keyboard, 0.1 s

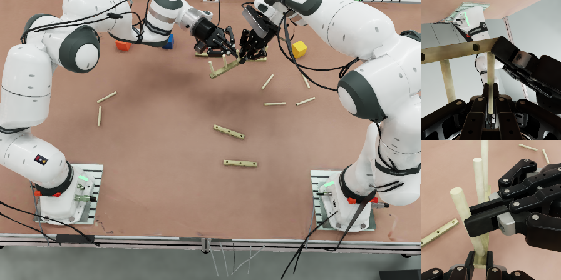R 130 928 738, -54 79 -30, -48 1 88, 17. L 103 879 723, 76 6 -65, 63 -31 71, 8. Camera 1169, 1 91 40, 100 -2 0

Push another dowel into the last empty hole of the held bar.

R> x17 L> d1 w2 k2 x8
